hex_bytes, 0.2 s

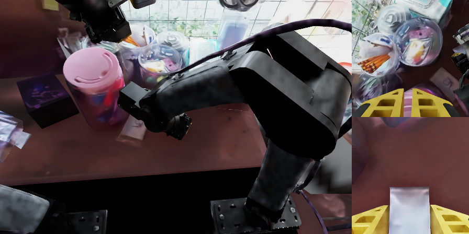R 33 539 347, 29 81 51, 86 2 -51, 35. L -91 270 390, 36 80 48, 45 30 -84, 4. Camera 555, 5 83 56, 100 -6 0

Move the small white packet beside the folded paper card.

7FF7FB80480480D7FBB21800800800800800800F64
